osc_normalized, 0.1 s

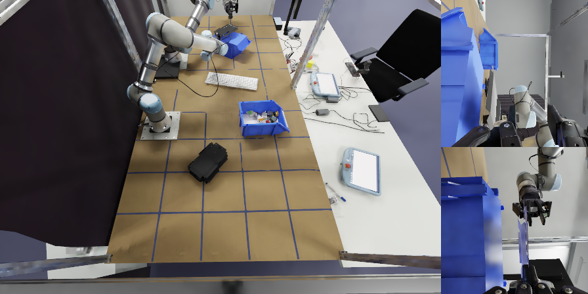R 433 422 189, 39 92 -2, 2 1 100, 1. L 537 697 233, 15 -99 8, 4 8 100, 35. Camera 421 -1131 1018, 0 49 -87, 100 -1 -1

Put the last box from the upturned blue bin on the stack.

[0.002, 0.002, 0.000, 0.000, 0.000, 0.000, 1.00, 0.000, 0.000, 0.000, 0.000, 0.000, 0.000, 0.19]
